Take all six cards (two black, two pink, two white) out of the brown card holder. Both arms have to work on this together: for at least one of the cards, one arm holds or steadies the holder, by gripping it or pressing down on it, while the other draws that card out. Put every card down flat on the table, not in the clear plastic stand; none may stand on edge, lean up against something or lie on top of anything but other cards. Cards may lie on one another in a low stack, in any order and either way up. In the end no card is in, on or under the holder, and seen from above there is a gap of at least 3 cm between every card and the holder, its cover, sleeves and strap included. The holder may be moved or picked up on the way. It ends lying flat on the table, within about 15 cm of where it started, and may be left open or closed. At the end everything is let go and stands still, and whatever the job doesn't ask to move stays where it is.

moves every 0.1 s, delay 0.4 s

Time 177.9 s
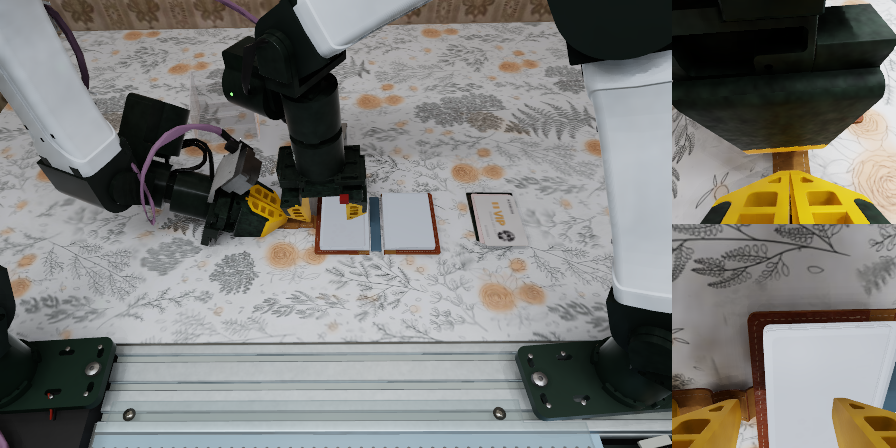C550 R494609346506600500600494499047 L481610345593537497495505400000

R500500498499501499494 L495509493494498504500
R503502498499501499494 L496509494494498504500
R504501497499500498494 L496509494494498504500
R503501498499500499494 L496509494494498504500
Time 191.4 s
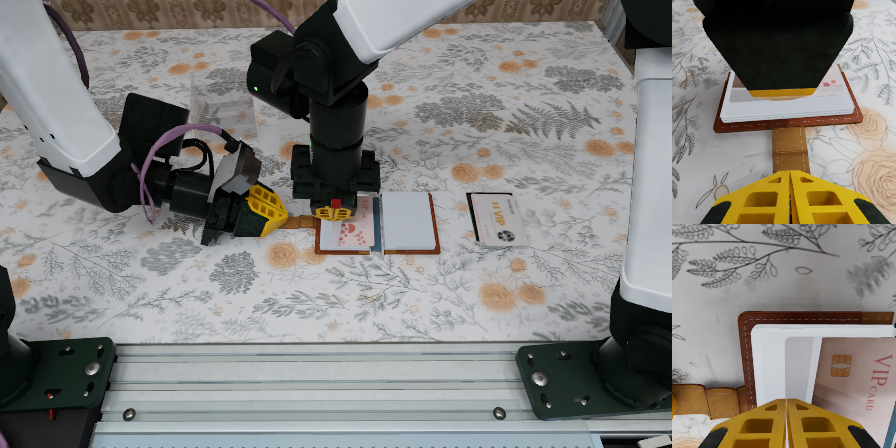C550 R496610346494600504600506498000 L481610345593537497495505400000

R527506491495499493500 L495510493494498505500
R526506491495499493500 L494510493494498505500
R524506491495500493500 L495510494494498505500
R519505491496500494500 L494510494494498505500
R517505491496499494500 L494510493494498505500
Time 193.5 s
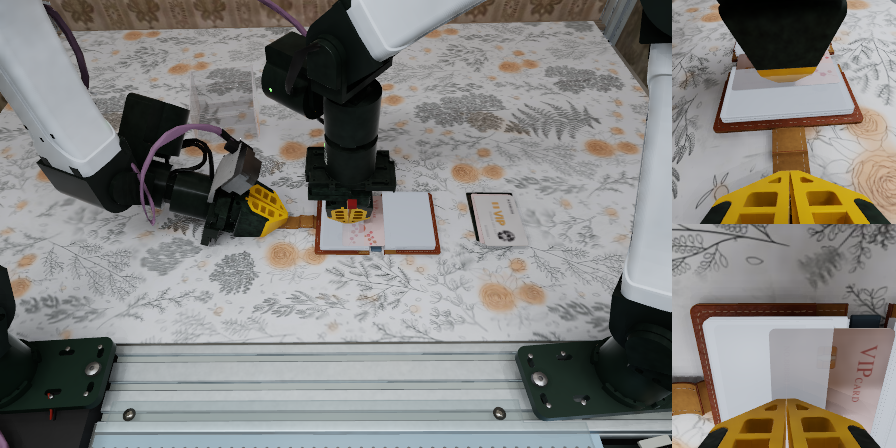C550 R502609344501600499600499499014 L481610345593537497495505400000

R494480510501444504528 L494510494494498505500
R495481512501431504512 L494510494494498505500
R496482513501421504500 L494510494494498505500
R496485512501420504500 L495510493494498505500
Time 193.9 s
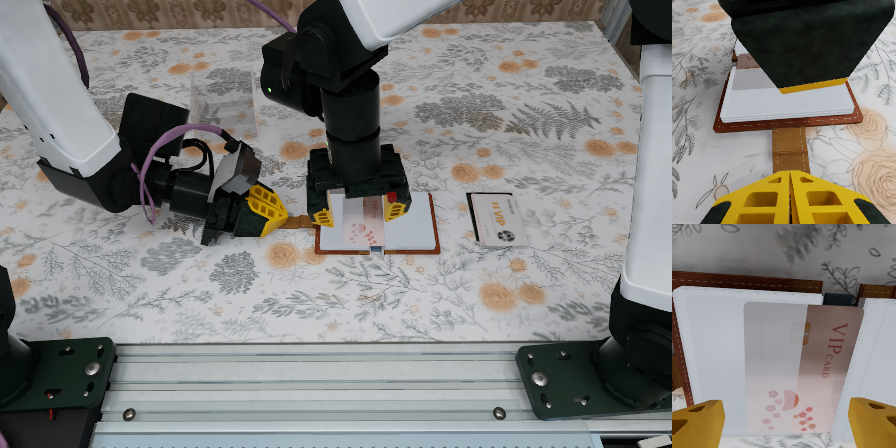C550 R505607342508600495598493517081 L481610345593537497495505400000

R496488512501421504500 L495510493494498505500
R496490511502431504500 L495510493494498505500
R495492511502440505500 L494510493494498505500
R490494511502460506500 L494510494494498505500
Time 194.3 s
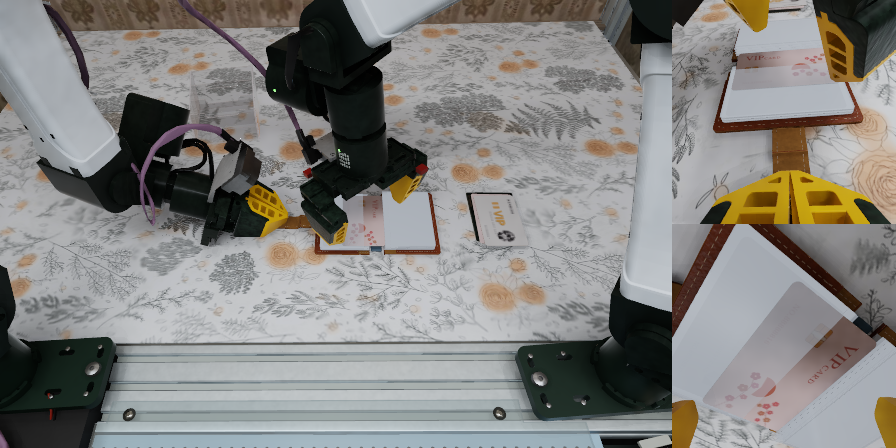C550 R508607343512599496566495575093 L481610345593537497495505400000

R486496512503476507500 L494510494494498505500
R482494512504487508500 L495510493494498505500
R481494511504493508500 L495510493494498505500
R482494510504496508500 L495510493494498505500
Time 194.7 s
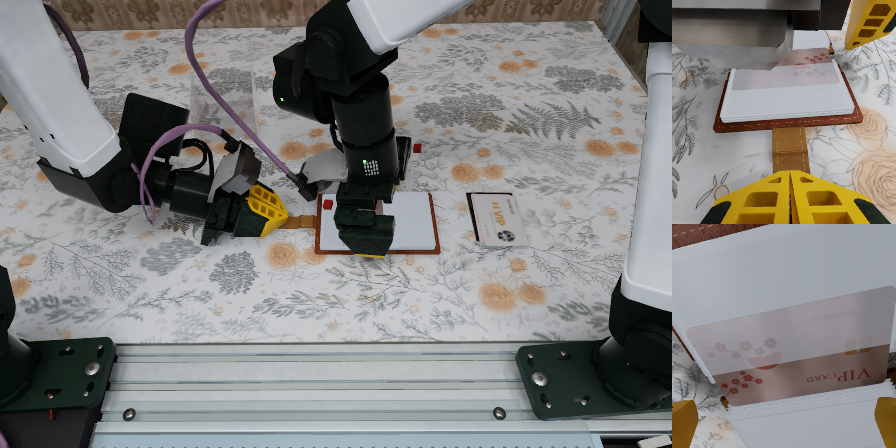C550 R512608343517599497517500599093 L481610345593537497495505400000

R482494510505498508500 L494510494494498505500
R482494510505499508500 L494510494494498505500
R482494510505499508500 L494510493494498505500
R483493509504499507500 L495510493494498505500
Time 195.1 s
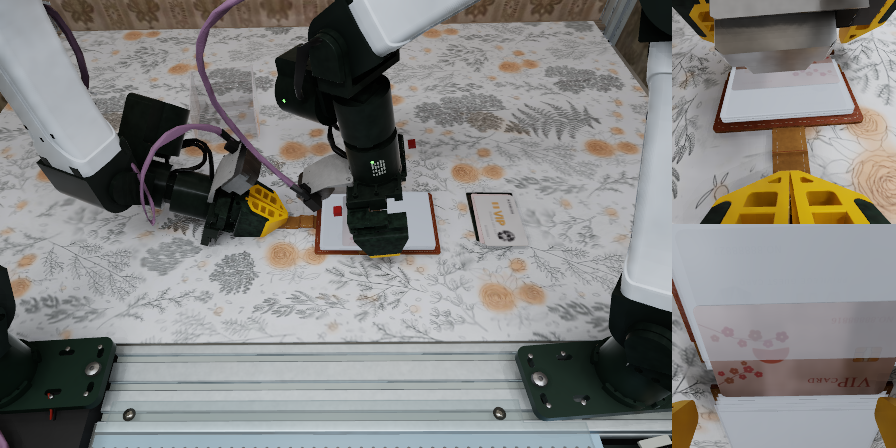C550 R512608343517598499502501600093 L481610345593537497495505400000

R486493507503499506500 L495510493494498505500
R489493505502500505500 L495510493494498505500
R491493504502500504500 L494510493494498505500
R494494502501500503500 L494510494494498505500
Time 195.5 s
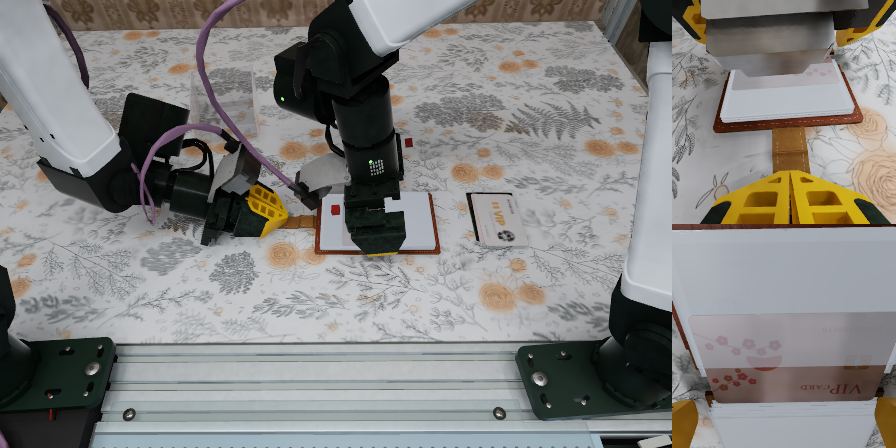C550 R511609344515599501502499600093 L481610345593537497495505400000

R496496501 L495510494494498505500
R498498500 L495510493494498505500
L495510493494498505500
L494510493494498505500
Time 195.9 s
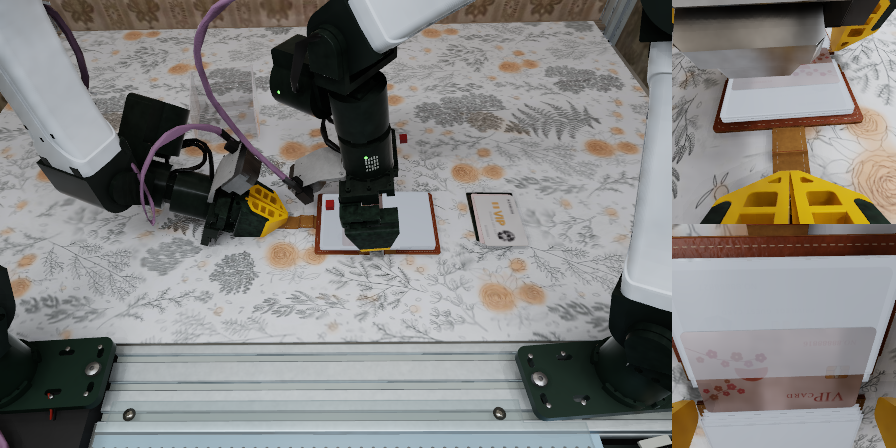C550 R509607346512599503501497600093 L481610345593537497495505400000

L494510494494498505500
R501503498499500499500 L494510494494498505500
R502506497498500498500 L495510493494498505500
R503509497497500498500 L495510493494498505500
R504511496497500497500 L495510493494498505500
R504514495496500496500 L494510494494498505500
R504514495496500496500 L494510494494498505500
R505514495496500496500 L494510493494498505500
R505514495496500496500 L495510493494498505500
R504514495496500496500 L495510493494498505500
R504514495496500496500 L495510493494498505500
R504514495496500496500 L494510494494498505500
R504512496497500497500 L494510494494498505500
R503507497 L494510494494498505500
R501503498 L495510493494498505500
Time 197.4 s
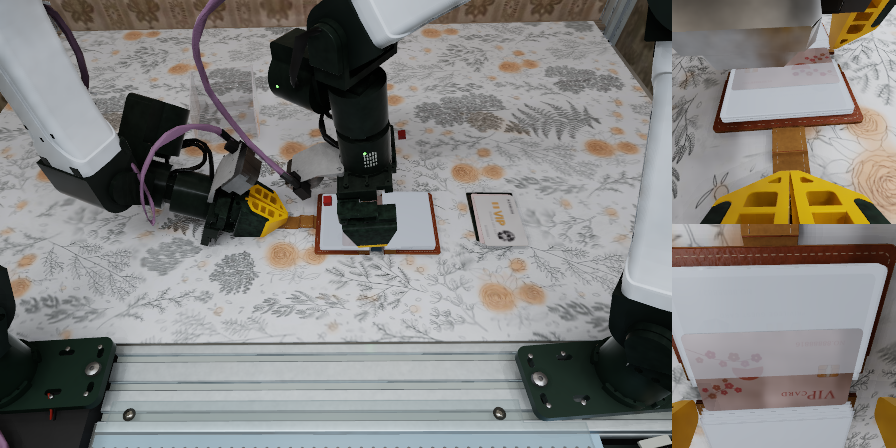C550 R508607346511599503502496600093 L481610345593537497495505400000

R502502498 L495510493494498505500
R502502498 L495510493494498505500
R502502498 L494510494494498505500
R502502498 L494510494494498505500
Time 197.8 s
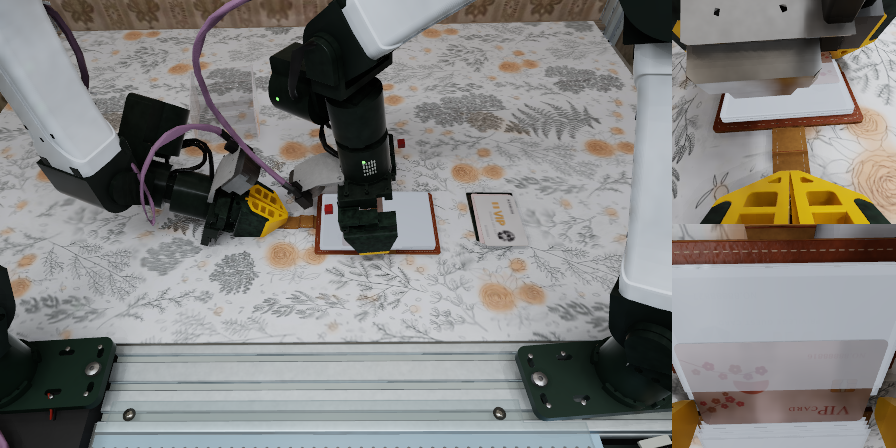C550 R509610346514599501501499600093 L481610345593537497495505400000

R502502499 L494510493494498505500
L495510493494498505500
L495510493494498505500
R501500499499500499495 L495510493494498505500
R501500499499500499495 L494510494494498505500
R501500500500500499494 L494510494494498505500
R500500501500500499494 L494510493494498505500
R500500501500500499494 L495510493494498505500
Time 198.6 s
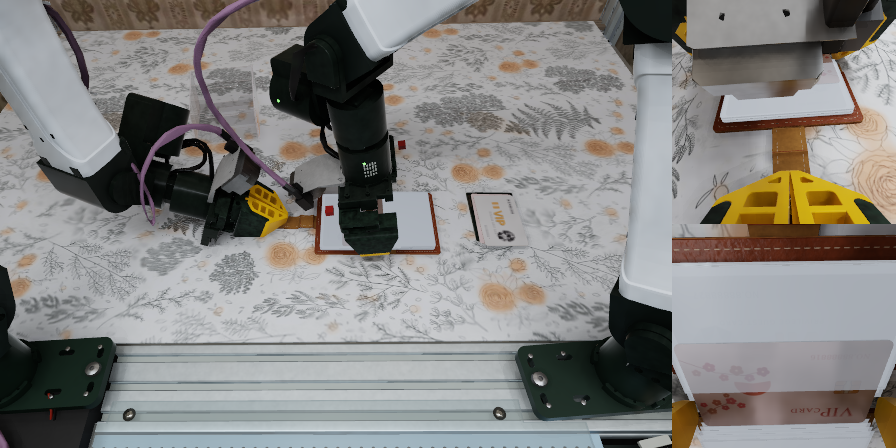C550 R509610345514599501501499600091 L481610345593537497495505400000

R500499501500500500494 L495510493494498505500
R500499501500500500495 L495510493494498505500
R500499501500500500495 L494510494494498505500
R500500501500500500507 L494510494494498505500
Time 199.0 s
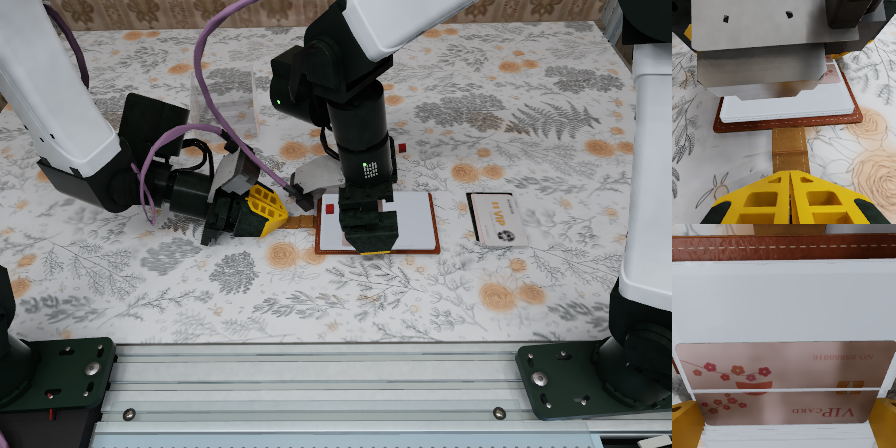C550 R509610345514599500501500600085 L481610345593537497495505400000

L494510494494498505500
L495510493494498505500
L495510493494498505500
L495510493494498505500
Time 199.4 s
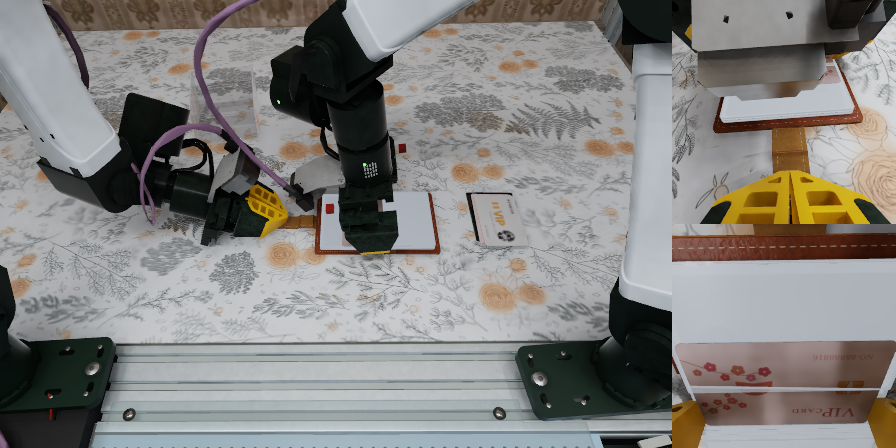C550 R509610345514599500501500600084 L481610345593537497495505400000

L494510494494498505500
L494510494494498505500
L494510493494498505500
L495510493494498505500
L495510493494498505500
L495510493494498505500
L494510494494498505500
L494510494494498505500
R498499500 L495510493494498505500
R497498500501499500500 L495510493494498505500
R497495500502499501500 L495510493494498505500
R498492501502500502500 L494510494494498505500
R499486501504500504500 L494510494494498505500
R500480501505500505500 L494510493494498505500
R500481501505500505500 L495510493494498505500
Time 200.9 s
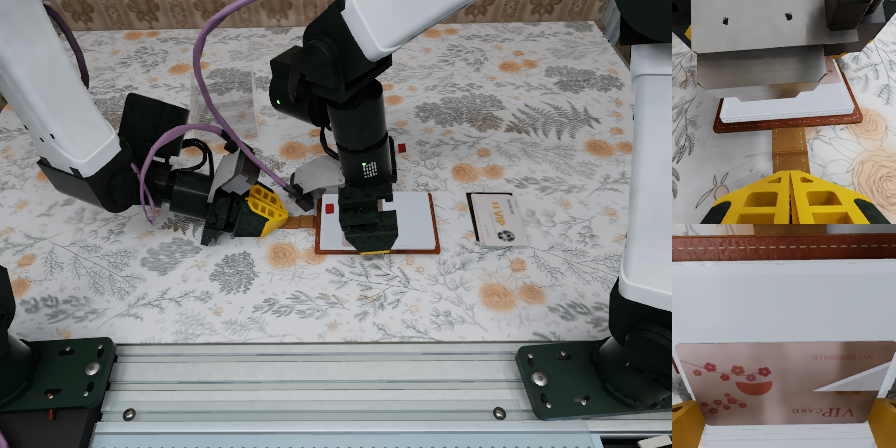C550 R509610345515599500501500600084 L481610345593537497495505400000

R500482501504500505500 L495510493494498505500
R501487499503500503500 L495510493494498505500
R502490499503500502500 L494510494494498505500
R502490499503501502500 L494510494494498505500
R502490498502501502500 L494510493494498505500
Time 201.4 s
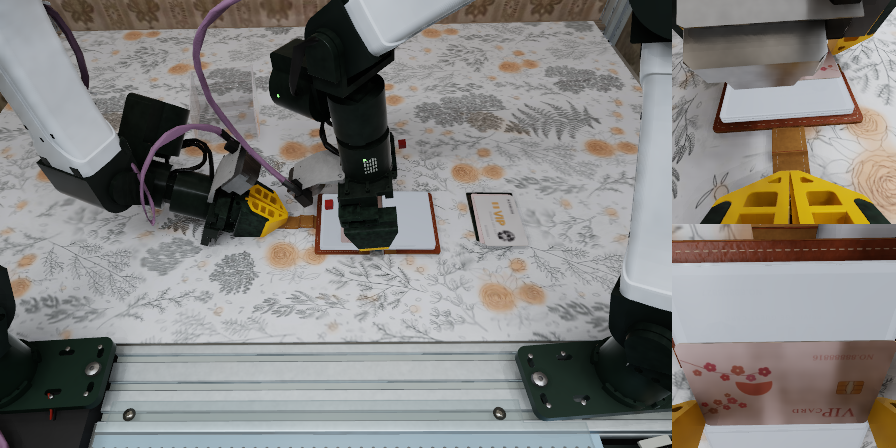C550 R509608346512599502501498600084 L481610345593537497495505400000

R501491499502501502500 L495510493494498505500
R500493499 L495510493494498505500
R501498499 L495510494494498505500
R502500498 L494510494494498505500
